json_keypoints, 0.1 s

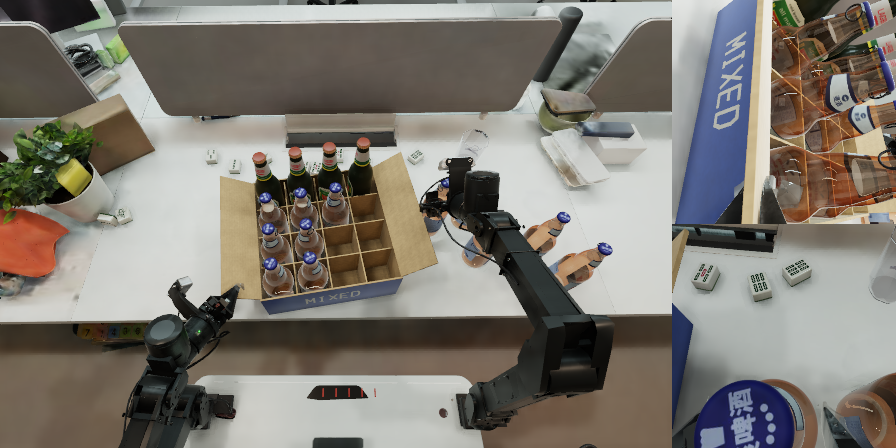R 477 -263 172, 74 11 -66, 15 -99 0, 60. L 235 226 154, 84 -40 -37, 9 -56 82, 4. Camera -8 2 896, 48 0 -87, 0 -100 0
{"right": {"points": [387.2, -276.6, 251.4, 470.7, -223.3, 172.7, 482.4, -302.4, 172.3]}, "left": {"points": [133.8, 273.9, 198.6, 235.6, 219.2, 164.1, 233.4, 232.8, 144.4]}}

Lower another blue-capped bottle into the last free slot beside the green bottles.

{"right": {"points": [394.5, -275.1, 250.6, 482.7, -242.8, 173.4, 488.2, -282.0, 173.4]}, "left": {"points": [133.8, 273.9, 198.6, 235.4, 220.3, 162.4, 233.5, 231.6, 146.0]}}
